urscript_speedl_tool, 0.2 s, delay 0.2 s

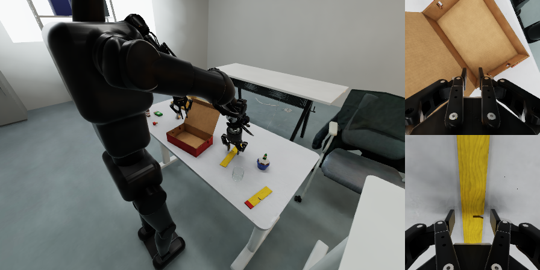R 178 584 676, 12 97 19, -82 -1 57, 55. L -101 461 838, 20 97 -17, -95 14 -27, 23. Camera 602, 1 58 82, 100 -1 0

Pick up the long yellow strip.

speedl(in_tool([-0.003, 0.000, 0.001, -0.01, -0.01, 0.00]), a=5) # right
rq_move(255) # right
speedl(in_tool([0.033, -0.017, -0.001, 0.02, 0.17, -0.37]), a=5) # left
rq_move(184) # left
